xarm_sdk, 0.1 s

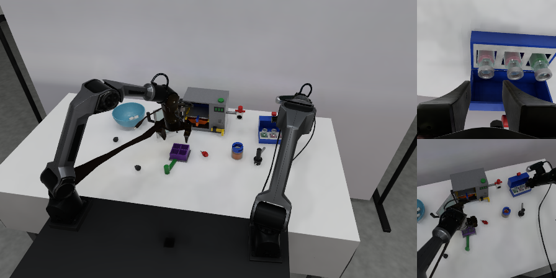R 558 -368 92, 49 10 -86, -19 98 0, 36. L 397 67 97, 17 -1 -98, 1 100 -1, 86. Camera -498 -229 888, 75 13 -65, 18 -98 0
right.set_servo_cartesian([558.1, -368.3, 92.0, 179.8, 30.3, -169.3])
right.set_gripper_position(307)
left.set_servo_cartesian([396.7, 67.0, 97.5, -179.6, 9.9, 179.6])
left.set_gripper_position(732)

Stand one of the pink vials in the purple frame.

right.set_servo_cartesian([563.7, -366.2, 74.6, 179.9, 30.3, -169.2])
right.set_gripper_position(302)
left.set_servo_cartesian([396.7, 67.0, 97.5, -179.6, 10.0, 179.7])
left.set_gripper_position(738)
